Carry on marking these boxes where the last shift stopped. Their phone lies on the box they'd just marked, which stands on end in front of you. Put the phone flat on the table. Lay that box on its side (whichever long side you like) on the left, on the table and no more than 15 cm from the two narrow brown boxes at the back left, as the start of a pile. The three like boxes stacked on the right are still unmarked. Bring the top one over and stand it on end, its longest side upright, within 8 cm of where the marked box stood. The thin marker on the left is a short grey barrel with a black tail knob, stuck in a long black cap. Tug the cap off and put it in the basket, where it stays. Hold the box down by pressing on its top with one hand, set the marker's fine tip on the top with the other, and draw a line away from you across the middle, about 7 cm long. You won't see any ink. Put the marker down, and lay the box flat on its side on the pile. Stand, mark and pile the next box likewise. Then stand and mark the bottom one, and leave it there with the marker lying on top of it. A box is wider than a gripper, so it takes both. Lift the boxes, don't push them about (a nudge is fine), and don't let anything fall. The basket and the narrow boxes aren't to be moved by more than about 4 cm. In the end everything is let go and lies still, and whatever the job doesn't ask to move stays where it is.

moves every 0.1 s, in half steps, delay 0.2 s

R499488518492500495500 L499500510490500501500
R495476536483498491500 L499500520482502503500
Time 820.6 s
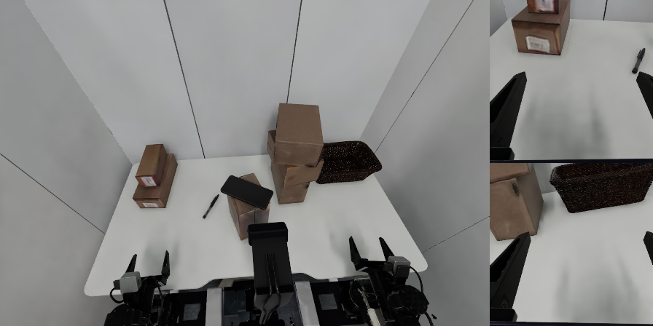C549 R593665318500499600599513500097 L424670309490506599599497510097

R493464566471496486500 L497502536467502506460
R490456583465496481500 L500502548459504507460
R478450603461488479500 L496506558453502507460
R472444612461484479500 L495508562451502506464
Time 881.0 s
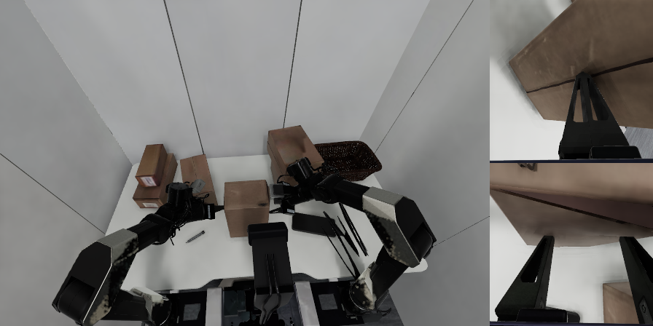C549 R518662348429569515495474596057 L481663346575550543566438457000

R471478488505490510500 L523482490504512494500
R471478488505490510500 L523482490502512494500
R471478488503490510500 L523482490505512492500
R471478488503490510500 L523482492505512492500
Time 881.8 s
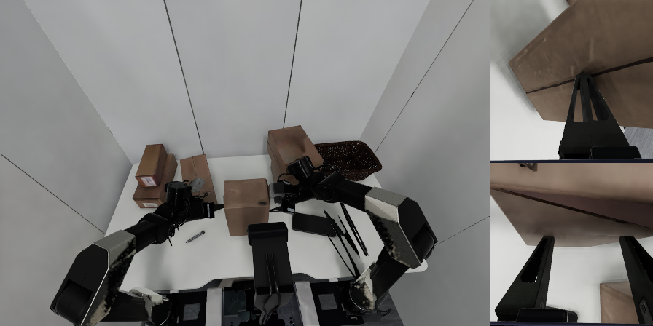C549 R518662348429569515495474596057 L481662346575550543566438457000

R469422490527486512500 L517428487502506494500
R460388493547482516500 L511388487505502492500
R454366495559478518500 L505368486505500492500
R442364498563476519500 L493364491507498492500
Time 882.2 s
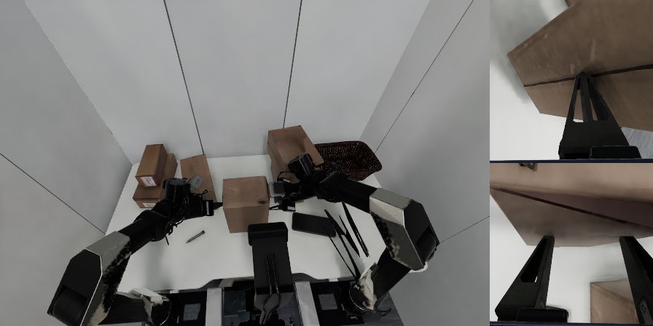C549 R517654349428566522492460591057 L480654345573552544568437461000

R430370501563476521500 L482370499507496492500
R413400508563476521500 L467402512505496492500
R405424513561476521500 L456426521504496494500
R398466518553476518500 L452468530500498496500
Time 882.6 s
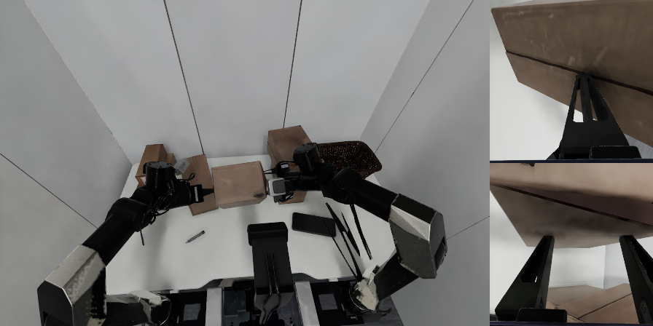C549 R509631353421546540489424565057 L473632345570550551569437465000

R394494520549476518500 L449494538500498496500
R394518520545478517500 L451518542498500496500
R394528516543478517500 L453528543498500494500
R393536514543476515500 L452536547498500494500
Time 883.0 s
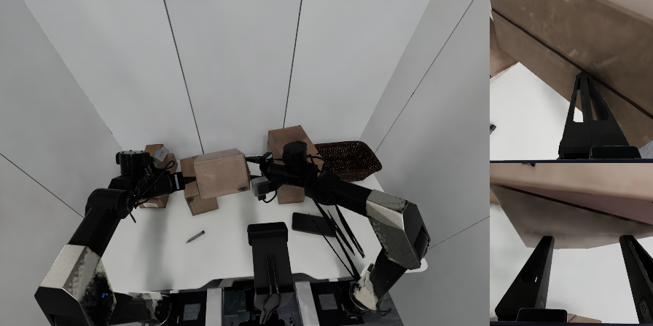C549 R495628363415523548492406532057 L459629353566549556572439469000

R389540512543474515500 L450540550498500494500
R381552515545474517500 L446550558498500494500
R372560519549472518500 L443556562498500494500
R383570507541472515500 L456564555496502494500
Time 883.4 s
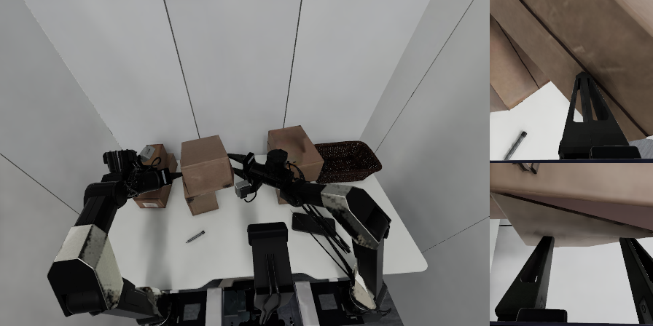C549 R478636377412496547502400495057 L443638364562549562575439473000

R396574494533474513500 L471566544498504494500
R424562470519476507500 L496556524500508494500
R441550453508478503500 L513544509501510492500
R452538444502480498500 L526530500501512492500
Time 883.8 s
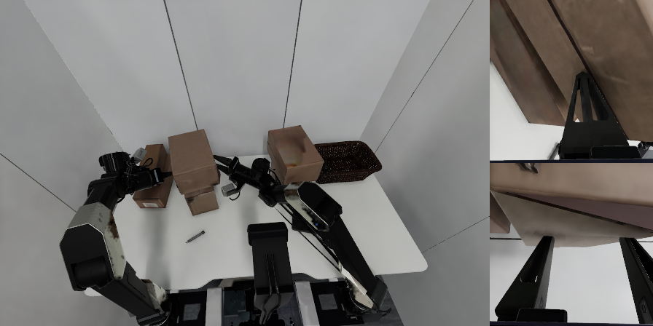C549 R468648386411481541509403476057 L433650372559550563576439478000

R456532441502480498500 L528520496500512494500
R456522439500480498500 L528510496500510494500
R456514441498480498500 L528502496500510494500
R456512441498480496500 L528500496500510494500
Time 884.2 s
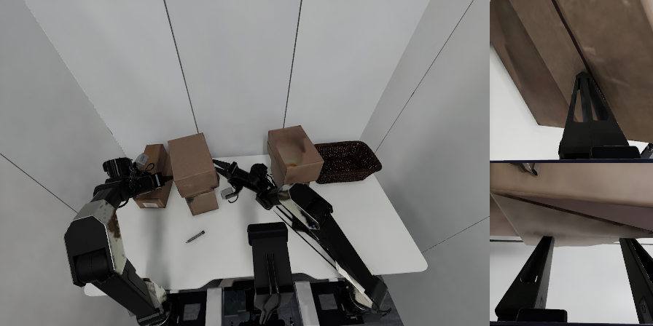C549 R468652387411480541510404473057 L433654372560549563575438477000

R456512441498480496500 L528500496500510494500
R456512441496480496500 L528500496500510494500
R456512441496480498500 L528498496498512494500
R456512441498480498500 L528498496498512494500
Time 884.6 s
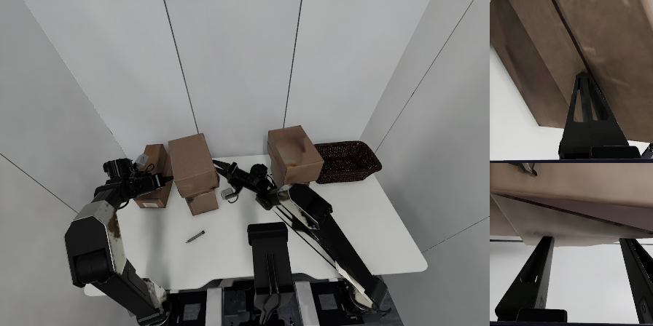C549 R468652387411480541509404473057 L433654372560549564575438477000

R456512441498480498500 L528500496498510494500
R456512441498480498500 L528500496500510494500
R456512441496480496500 L528498496500510494500
R456512441496480496500 L528498496500510494500
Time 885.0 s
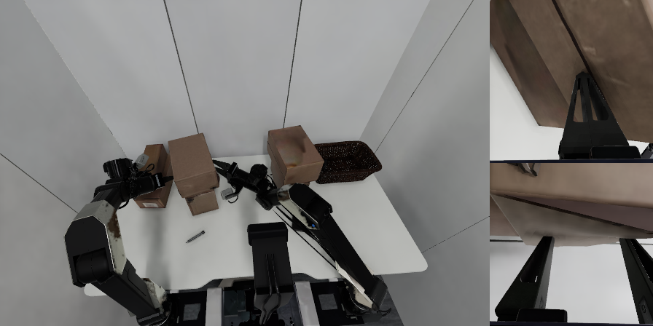C549 R468652387411480541510404473057 L433654372560549563575438477000

R456512441496480496500 L528498496500512496500
R456512441498480498500 L528498496500512496500
R456512441498480498500 L528498496498510494500
R487502461498492498500 L510496495498510496500
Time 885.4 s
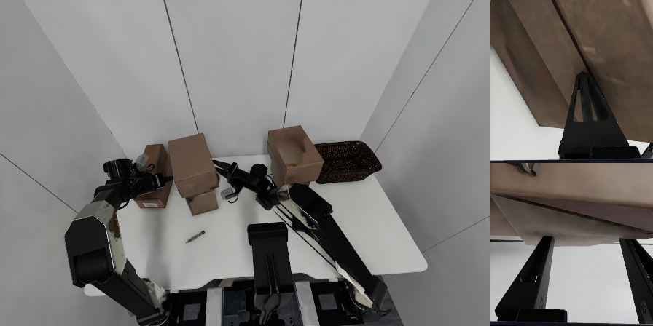C549 R468652387411480541509404473057 L433654372560549563575439476000

R517492483498506498500 L491492491498510498500
R530496476 L479488488
R538502471496500500500 L467486489
R566498447492498497500 L465466485510498505500
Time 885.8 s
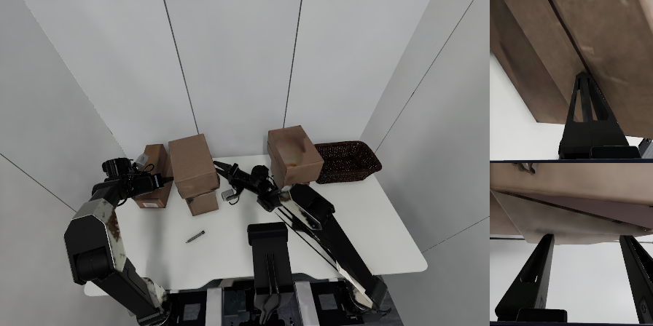C549 R471652383411481542508404475057 L432653370564549559573437473000

R588490422488498495500 L467448484517498509500
R607480414486500495500 L487420483529502516500
R613482414486500495500 L507400484537504521500
R624494429486500493500 L539408493534508525500
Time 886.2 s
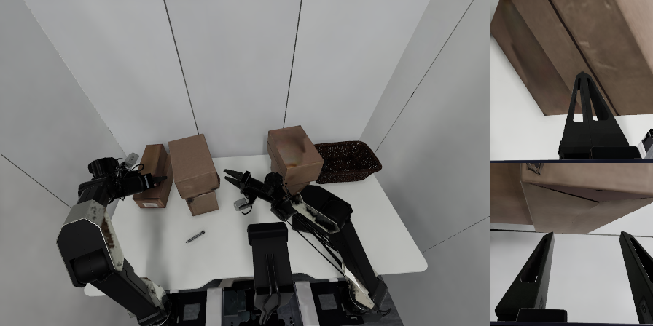C549 R485651371410486542506402481057 L427645367561547564576444467000

R631500440486500493500 L562426501530512526500
R637506462488502495500 L595448511524516526500
R640508474490502495500 L615464519518516523500
R643508493490504495500 L631476518515516519500
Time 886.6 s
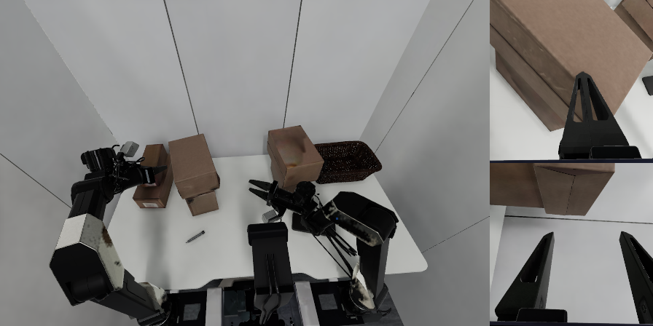C549 R513651358409494541501401489057 L441630368558544569582469451000

R644508503492506497500 L633484518515514517500
R646502509494508500500 L637494514515514513500
R647502513494508500500 L637500514515514509500
R647498521496510502500 L635514514513512509500
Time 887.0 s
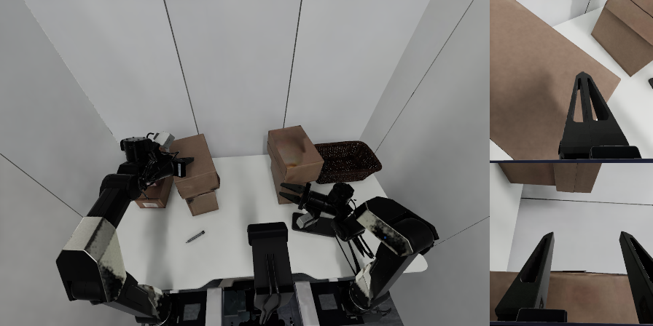C549 R540653357408498540499400493057 L466627372558542570580485442000

R646498529496512502500 L633524514511512509500
R631496548498512502500 L633540518514512507500
R617496567496512502500 L629550524514510507500
R589498593496512502500 L621570523511508509500
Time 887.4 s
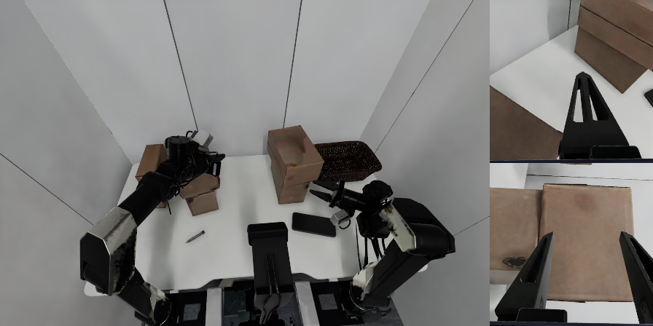C549 R563652361410498543500400495057 L489628375560537571577495437000

R568496613496512502500 L614582525513508509500
R529498617496506502500 L597588521512508507500
R505498615496506502500 L583590516508508507500
R489496587 L557574510506504504500
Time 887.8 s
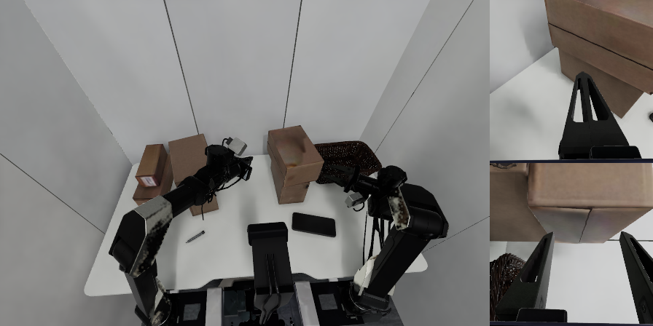C549 R577651383413499550500400498057 L512642379563531571573506432000

R483496561498502500500 L540558507504504502500
R488498531 L518534503
R493496510 L506514502
hold
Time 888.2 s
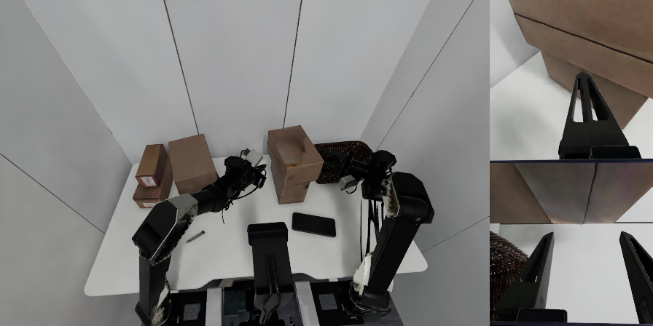C549 R575651394414499551501400500057 L519651381564531570572508431000

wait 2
R473498508 L525506514
R449498512 L548510528
R437500505 L558516530500498502500
R444500500500496498500 L552520526
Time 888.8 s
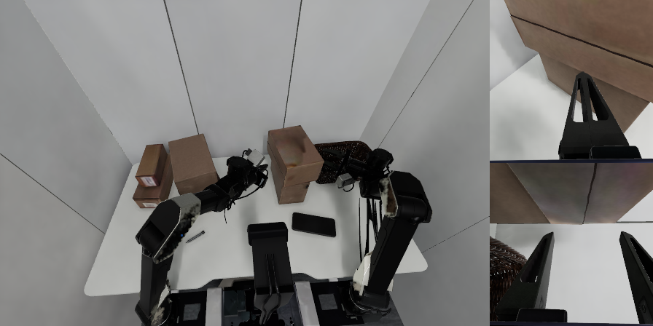C549 R570651395414499552501400500057 L524651384564529571572509431000

R458500493500494500500 L541510509498502500500
R467498487500492500500 L530502496498506498500
R469498484500488500500 L529502486500508498500
R461496479500484500500 L536502479500510498500
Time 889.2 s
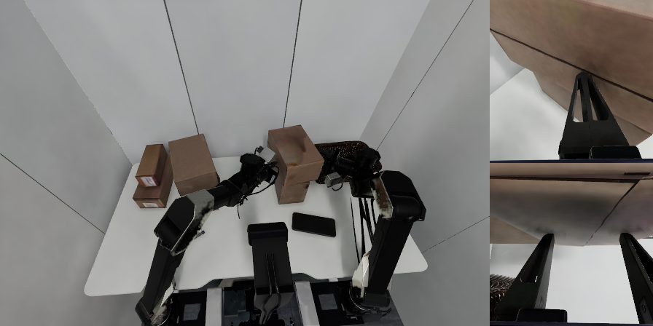C549 R564652396414500552500400500057 L529652386563531571573510432000

R463486479502486500500 L532490480500510496500
R465476479502486500500 L532478480500510496500
R465460479502486500500 L532464480502510496500
R465450479504486500500 L532454480502510494500
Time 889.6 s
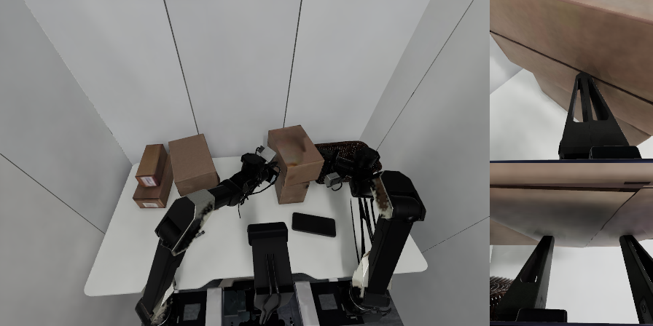C549 R564651396414500552500400501057 L529652386562531572573510432000

R465460479506486500500 L530464480502510494500
R466476477504484500500 L530482480502512496500
R465490479502484500500 L530494480500512496500
R463492479502484500500 L530496480500510496500
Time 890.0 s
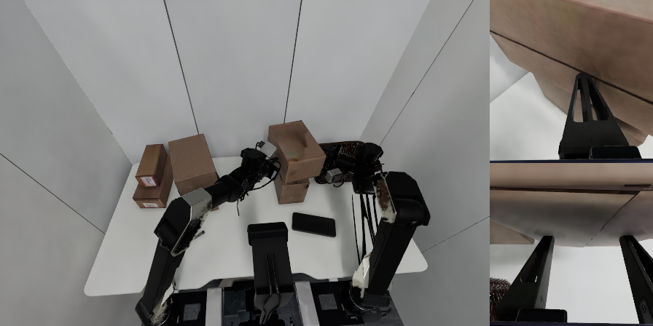C549 R564646396415500552500400500057 L530646386563530572573510432000

R464492477502484500500 L530496480500510496500
R466492477502484500500 L530496480500510496500
R466492477502484500500 L530496480500510496500
R466490477502484500500 L530496480500510496500
R458484473500484500500 L524490478500510496500
R452478468498486500500 L516482473500510496500
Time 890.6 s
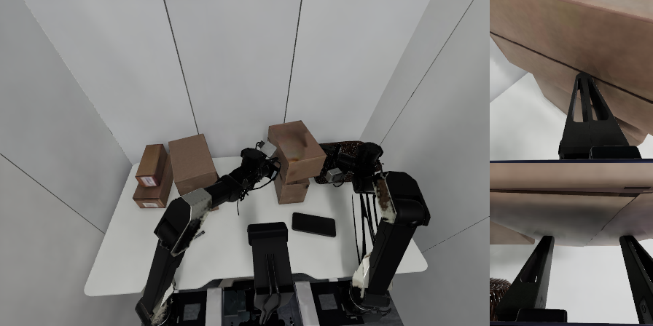C549 R564646396415500552500400501057 L530646386563531572573510432000

R433464455490486497500 L495472462500510496500
R416456444482484495500 L477466454498510496500
R405448433478484494500 L462458449498510496500
R401446428478484496500 L456458445498510496500
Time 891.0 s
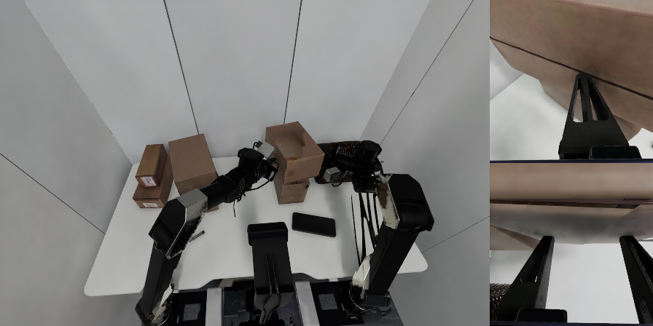C549 R559644393415508553498401511057 L525644383563532571573509432000

R395448424474484496500 L450460442496508498500
R394450422470486496500 L446462442494508498500
R392450420466486495500 L444464440494510496500
R392452418464486495500 L442468440494510496500
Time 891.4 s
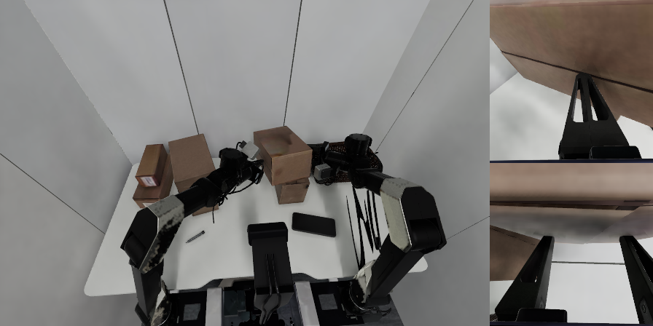C549 R546638384417524551493406533057 L511637374563535570572507431000

R396470414458488495500 L444488438490510497500
R402486412454488497500 L449504436488510497500
R418512414450490496500 L464528439486512497500
R430528421448492496500 L474546442484514497500
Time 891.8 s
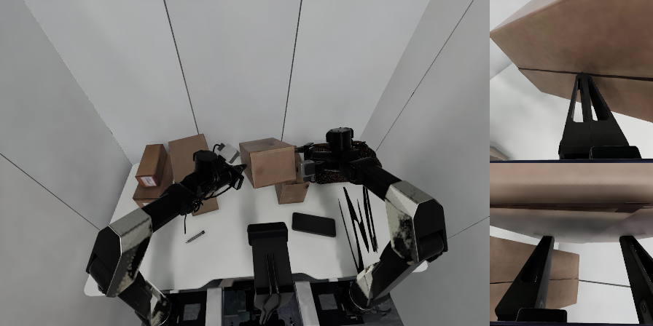C549 R532636372421544542489422561057 L497635365564538567572502430000

R439540427446494498500 L484558445480514497500
R441544433446496498500 L488558447480514497500
R444544438448498498500 L490554447482516497500
R444542440448498500500 L488550447482516495500
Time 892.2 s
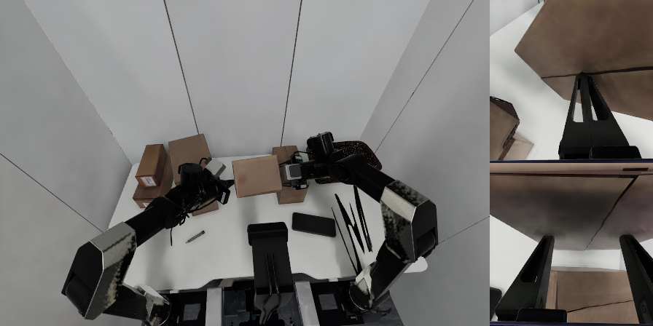C549 R524645360425562524489452587057 L489646356565547560570494429000

R446548442448498502500 L488554449484516495500
R446556444448498504500 L488558451484516495500
R457556459464496505500 L499554462490514495500
R466554473480496504500 L508544475496512496500
